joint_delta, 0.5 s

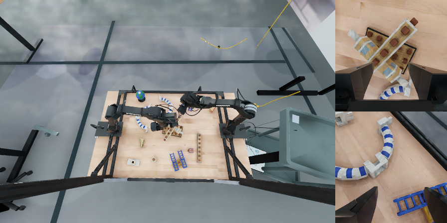R joints -22 92 60 -19 14 8, 197 -88 138, 45 47 -76, 79 -60 9, 51. L joints 0 110 98 -63 3 -101, -19 32 159, -5 -25 -97, -17 96 -24, 55. Camera -290 22 1046, 41 1 -91, 2 -100 0

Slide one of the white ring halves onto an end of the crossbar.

R449707806293442537499 L453531540459429574501
